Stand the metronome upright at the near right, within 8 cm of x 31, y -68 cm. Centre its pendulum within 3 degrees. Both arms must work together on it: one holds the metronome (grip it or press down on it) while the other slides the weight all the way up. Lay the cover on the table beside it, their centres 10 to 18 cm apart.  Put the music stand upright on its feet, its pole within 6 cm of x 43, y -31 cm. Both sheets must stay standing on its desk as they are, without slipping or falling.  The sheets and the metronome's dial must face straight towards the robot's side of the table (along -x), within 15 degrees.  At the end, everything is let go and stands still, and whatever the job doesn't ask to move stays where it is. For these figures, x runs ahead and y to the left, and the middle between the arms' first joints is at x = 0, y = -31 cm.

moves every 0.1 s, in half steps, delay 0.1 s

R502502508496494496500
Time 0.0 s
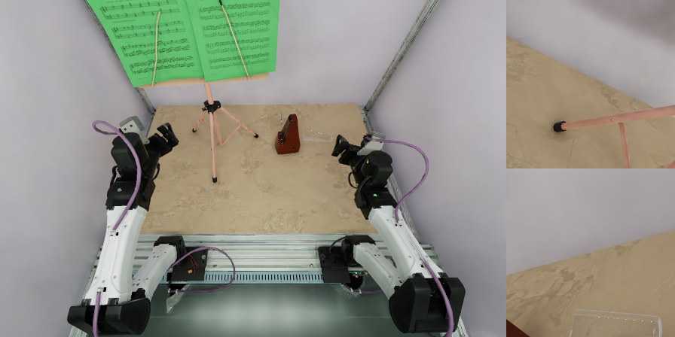C561 R583653362504517599596527492088 L423634355487528595588459524087

R503504516492488492500
R506506534485474487500
R507496548483462481500
R503484558481452477500
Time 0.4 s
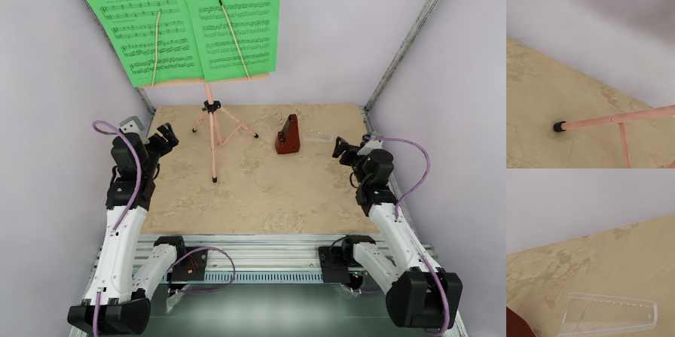C561 R585658365499526597597523495088 L423634355487528595588459524087

R493480560480442473500
R487482557480436471500
R487486555478436471500
R489496551476436471500
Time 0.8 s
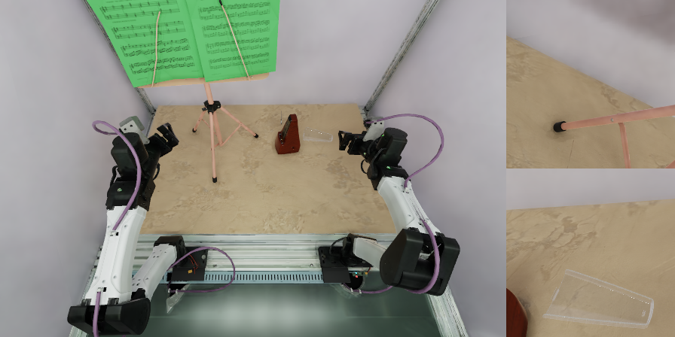C561 R588658376481539590598512516088 L423634355487528595588459524087

R489502547474436471500
R492504542472436473500
R496508540470438474500
R496510536468438474500
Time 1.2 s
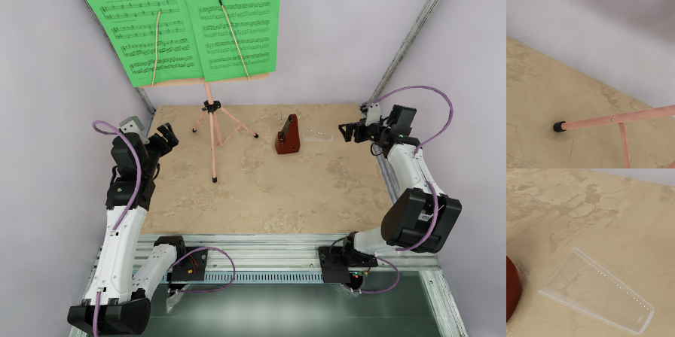C561 R590658387465555576592503540088 L423634355487528595588459524087

R496514530469438476500
R495516524467440478500
R497518516465442478500
R494516502469452484500
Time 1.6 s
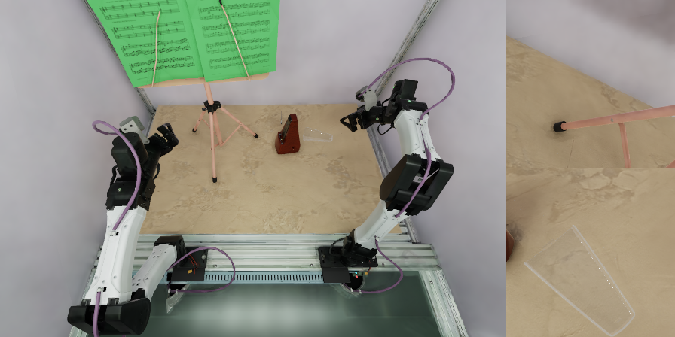C561 R592660398457569558578497562088 L423634355487528595588459524087

R489514489473460489500
R486512469478474495500
R486504467484484499500
R490498470488492501500
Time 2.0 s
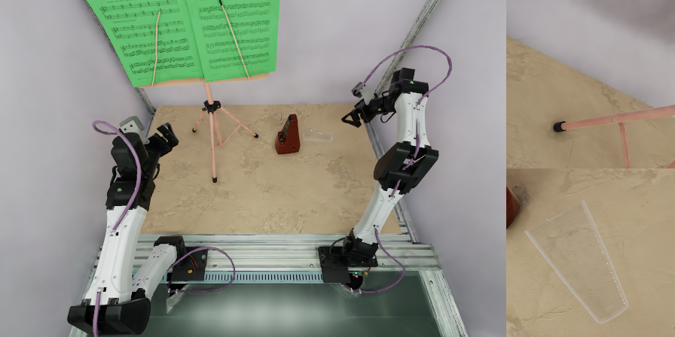C561 R592662400453576546569499573088 L423634355487528595588459524087

R493492480494496500500
R495490488
R496492492
R498490494
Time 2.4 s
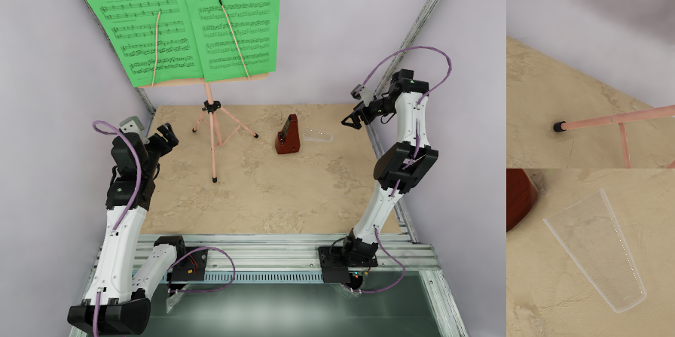C561 R592663398452577542567502574088 L423634355487528595588459524087

R498490496
R500492498
hold
hold
